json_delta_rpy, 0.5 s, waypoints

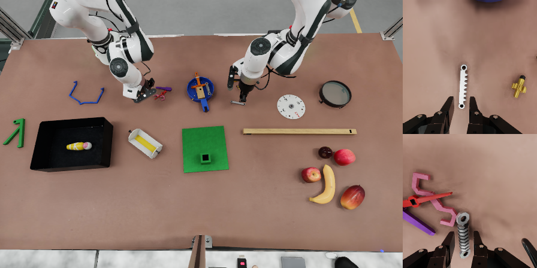R 232 -294 20, -31 0 -95, 48 -87 -15, 30. L 309 222 58, 0 0 -100, -98 18 0, 25. Camera 819 26 939, -33 -2 -94, 0 100 -2

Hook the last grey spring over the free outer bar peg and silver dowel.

{"right": {"position": {"x": 0.4, "y": -0.3, "z": 0.4}, "rotation": {"roll": 0.0, "pitch": 0.0, "yaw": -0.1}, "grip": 0.00}, "left": {"position": {"x": 0.2, "y": -0.1, "z": -0.2}, "grip": 0.27}}
